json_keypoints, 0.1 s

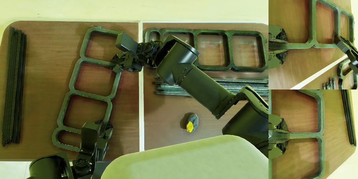R 501 168 24, 11 70 -70, 99 -16 0, 16. L 258 168 24, 70 -11 -71, -16 -99 0, 16. Camera 152 49 846, 29 2 -96, 7 -100 0
{"right": {"points": [487.2, 83.3, 108.6, 482.7, 170.4, 24.2, 518.4, 164.7, 24.2]}, "left": {"points": [174.3, 181.5, 109.0, 255.0, 150.2, 24.0, 260.7, 185.8, 24.0]}}

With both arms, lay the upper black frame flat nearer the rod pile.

{"right": {"points": [486.9, 86.4, 105.0, 489.7, 171.8, 20.1, 509.5, 168.8, 20.2]}, "left": {"points": [172.9, 181.7, 105.0, 255.1, 159.0, 20.0, 258.2, 178.7, 20.0]}}
